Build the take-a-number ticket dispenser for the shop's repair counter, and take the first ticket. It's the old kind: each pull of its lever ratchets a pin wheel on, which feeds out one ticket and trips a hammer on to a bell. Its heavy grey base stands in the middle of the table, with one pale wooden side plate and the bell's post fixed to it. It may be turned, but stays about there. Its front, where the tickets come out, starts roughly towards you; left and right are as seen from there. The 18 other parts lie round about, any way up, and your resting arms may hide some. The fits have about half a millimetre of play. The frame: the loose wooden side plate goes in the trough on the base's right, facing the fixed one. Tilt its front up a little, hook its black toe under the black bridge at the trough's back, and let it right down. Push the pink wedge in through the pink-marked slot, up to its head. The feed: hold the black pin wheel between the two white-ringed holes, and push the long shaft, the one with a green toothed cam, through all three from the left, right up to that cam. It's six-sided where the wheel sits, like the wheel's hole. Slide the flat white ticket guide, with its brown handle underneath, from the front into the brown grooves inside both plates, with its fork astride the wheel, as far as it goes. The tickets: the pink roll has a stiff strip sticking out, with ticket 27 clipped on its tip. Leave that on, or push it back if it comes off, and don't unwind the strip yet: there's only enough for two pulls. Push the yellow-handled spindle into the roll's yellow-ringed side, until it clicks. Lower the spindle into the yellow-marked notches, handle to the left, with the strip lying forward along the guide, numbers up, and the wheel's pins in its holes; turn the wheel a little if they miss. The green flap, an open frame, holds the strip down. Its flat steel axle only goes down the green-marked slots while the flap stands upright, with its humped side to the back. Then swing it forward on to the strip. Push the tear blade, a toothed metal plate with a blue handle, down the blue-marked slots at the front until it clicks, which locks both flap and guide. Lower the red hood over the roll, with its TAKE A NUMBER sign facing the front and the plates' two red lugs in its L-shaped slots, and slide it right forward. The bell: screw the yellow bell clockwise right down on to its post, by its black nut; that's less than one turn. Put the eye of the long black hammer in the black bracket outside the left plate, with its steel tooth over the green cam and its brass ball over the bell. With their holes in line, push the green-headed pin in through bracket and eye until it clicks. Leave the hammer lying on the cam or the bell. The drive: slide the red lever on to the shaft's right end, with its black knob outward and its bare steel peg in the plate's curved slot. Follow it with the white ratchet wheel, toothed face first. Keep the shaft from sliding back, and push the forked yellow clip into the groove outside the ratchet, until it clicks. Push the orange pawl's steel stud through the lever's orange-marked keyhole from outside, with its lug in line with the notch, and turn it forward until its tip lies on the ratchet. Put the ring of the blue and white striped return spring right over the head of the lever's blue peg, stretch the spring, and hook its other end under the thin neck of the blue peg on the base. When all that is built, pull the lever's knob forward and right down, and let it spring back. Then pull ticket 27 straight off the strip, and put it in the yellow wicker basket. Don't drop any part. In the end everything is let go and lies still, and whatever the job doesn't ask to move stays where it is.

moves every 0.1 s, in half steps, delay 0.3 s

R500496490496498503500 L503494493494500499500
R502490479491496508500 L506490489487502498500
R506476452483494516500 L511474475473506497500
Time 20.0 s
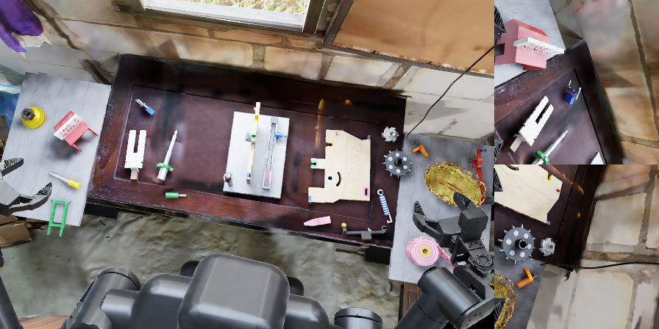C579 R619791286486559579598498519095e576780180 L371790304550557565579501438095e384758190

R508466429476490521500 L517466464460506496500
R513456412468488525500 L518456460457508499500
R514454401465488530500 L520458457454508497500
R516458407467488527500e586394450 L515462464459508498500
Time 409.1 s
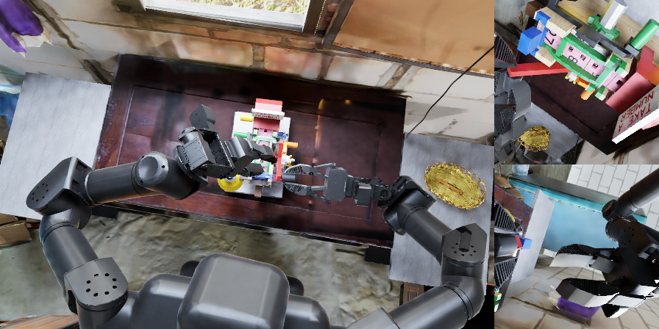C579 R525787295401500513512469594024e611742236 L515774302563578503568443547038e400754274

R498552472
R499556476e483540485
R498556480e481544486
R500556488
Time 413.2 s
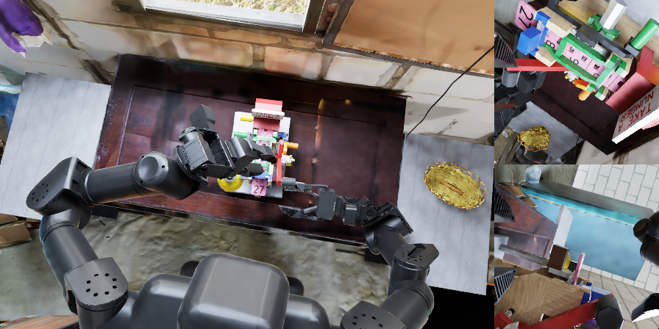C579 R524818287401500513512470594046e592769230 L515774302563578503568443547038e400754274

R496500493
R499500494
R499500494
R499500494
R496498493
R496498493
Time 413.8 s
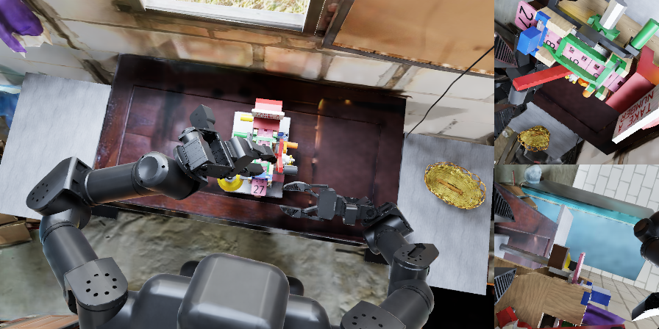C579 R525818287401501513512470594046e592769231 L515774302563578503568443547038e400754274

R497500495
R499500494
R499500494
R499500494
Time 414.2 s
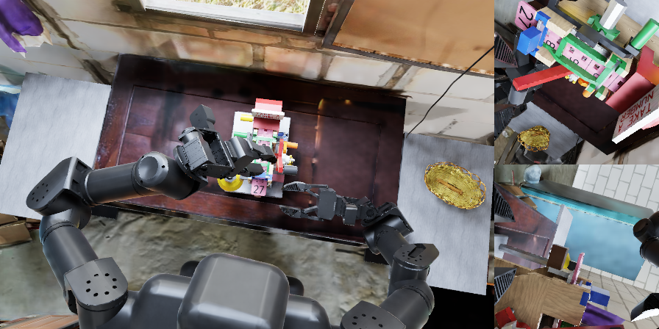C579 R524818287401500513512470594046e593769230 L515774302563578503568443547038e400754274

R499500494
R499500494
R499500494
R513500491500498500510 L491496494507502496500
R529500490500498500510 L481492488514506491500
R551498488500502498508 L457500470529514484500
R560494486498504498500 L438508458542520477500
R527464490480522490500e611416436 L419534441550526473500e359418370
R487444497467534486500e640372416 L411552435554528473500e373370371
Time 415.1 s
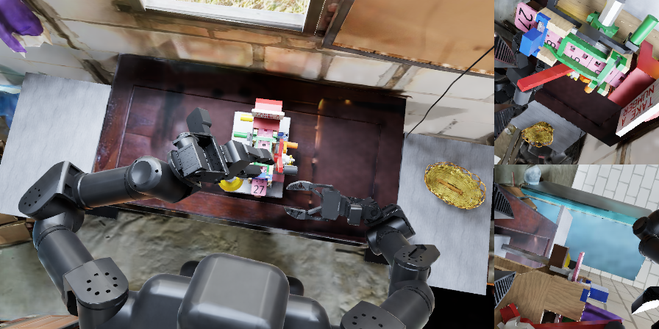C579 R530818286401501514513470595055e596766228 L512772300569572509565433536038e390750266

R478434494477530486500e613380426 L439548451528516488500
R465426491472534483500e591378424 L445556450528516488500e460406453
R469446488480522492500 L467534470520512488500
R463442487476526491500 L446564454522516489500
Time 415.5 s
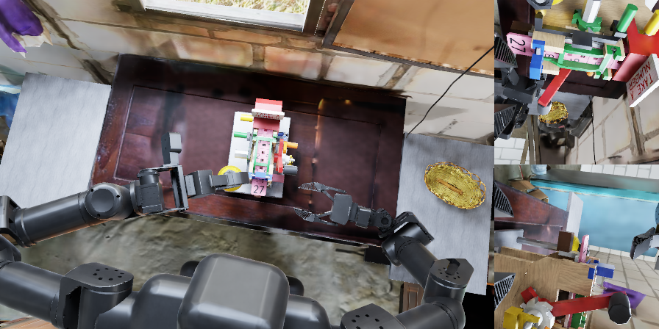C579 R534813287406513531529484594056e610753219 L498778291582554518554416501038e369734248

R462446495462542483500 L444564458537518480500
R454430487458546482500 L432592449532518485500
R446434485458544484500 L449580459526514487500
R447436490458544482500 L457574470520510488500
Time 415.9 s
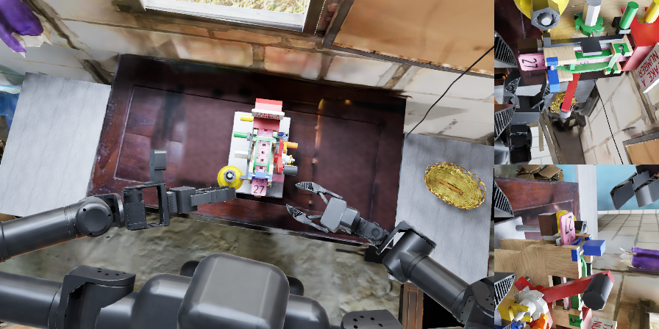C579 R530805287420533550553500585056e621736209 L489786284591537519541413473038e365724242

R447444492460544482500 L471558477514508491500
R446446497461542481500 L476548482511504494500
R451458498461542481500 L486530491507502496500
R454464503459546480500 L490522492504502497500
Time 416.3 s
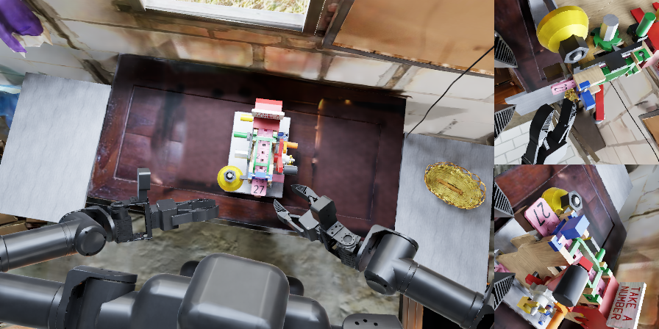C579 R524797286445559559579513560056e623728208 L482798278595525516530415456038e365726239

R455474501457546480500e409574643 L496508499
R458480503460546482500e398560631 L498504498
R462490502467540486500
R470498502471534488500
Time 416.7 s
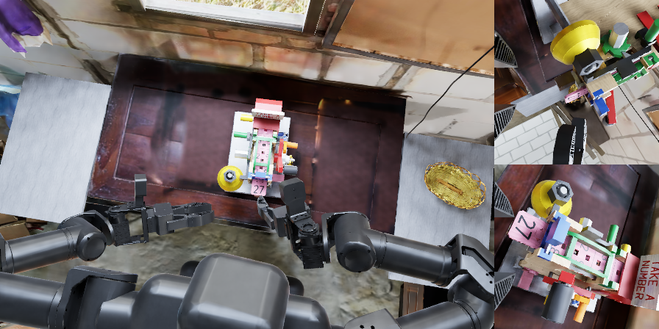C579 R517791285475583551596513526056e614737232 L479803276596522515526417451038e365730238

R485504505479524486500
R489506506485520489500
R492508502488514492500e467454537
R495506503493508495500e477458527
